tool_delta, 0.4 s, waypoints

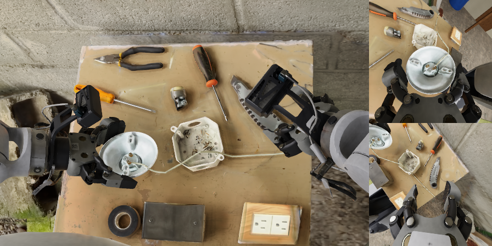R -4 812 265, -54 71 46, 65 0 76, 67. L -271 870 226, 85 53 6, 31 -40 -86, 115. Camera 956, -19 93 30, 98 20 0

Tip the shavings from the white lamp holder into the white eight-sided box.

R500500500500500500501 L486478485501510532494
